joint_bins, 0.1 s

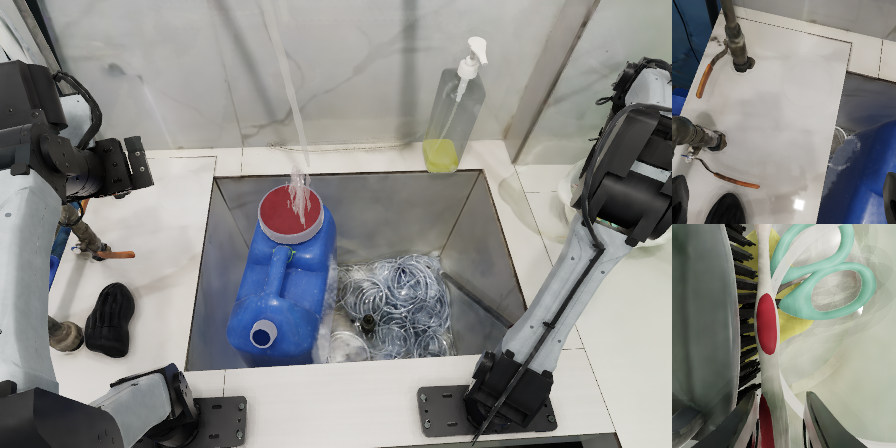R joints -34 132 116 -72 10 93, 359 -510 77, -8 -16 -98, -80 61 -3, 24. L joints 15 65 67 -53 0 0, 293 309 252, 61 16 -78, 26 -97 1, 98. Camera -117 0 721, 55 -2 -83, -5 -100 0

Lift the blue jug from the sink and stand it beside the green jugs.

128 128 128 128 128 128 62 128 128 128 128 128 128 255
